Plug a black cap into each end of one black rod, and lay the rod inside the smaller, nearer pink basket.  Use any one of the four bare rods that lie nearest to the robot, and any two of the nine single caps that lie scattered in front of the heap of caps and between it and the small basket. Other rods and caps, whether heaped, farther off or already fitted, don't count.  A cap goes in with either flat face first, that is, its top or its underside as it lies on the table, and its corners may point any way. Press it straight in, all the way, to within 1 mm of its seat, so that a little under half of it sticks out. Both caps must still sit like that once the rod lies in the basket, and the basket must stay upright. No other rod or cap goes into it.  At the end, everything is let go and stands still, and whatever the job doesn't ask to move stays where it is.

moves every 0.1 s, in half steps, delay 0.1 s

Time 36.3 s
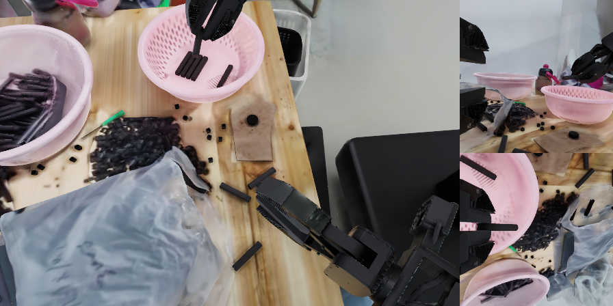C563 R491606362450565443415451520010e592582441 L513604288423507563509600501032e633575205

R503496494444570435491
R500494498444572435491
R497494506468544464491
R499496504488512490491
hold
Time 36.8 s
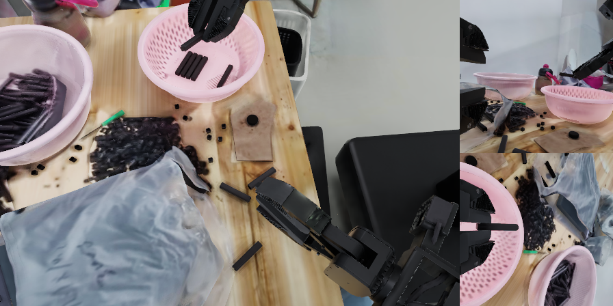C563 R491605361450564442424499565010e584590429 L513604288423507563509600501032e633575205

R500506500
R500506502
R500506502
R502504502
R502504502
R502504502
R502504500
R502504500
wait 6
R500524498510500492491
R502548498522500481491
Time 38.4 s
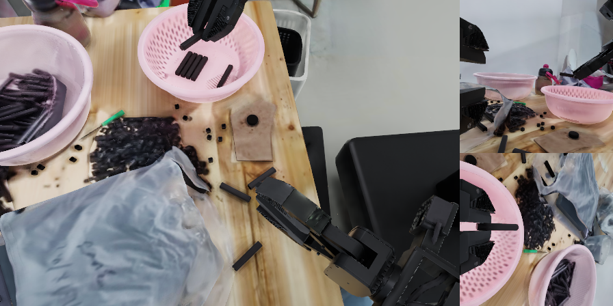C563 R491608361451567444424500565010e583589428 L513604288423507563509600501032e633575205

R503558494524500478491
R503558494524500480491
R503560496522500481491
R500554498517500485491e479468480
R500540500512500490491e486474489
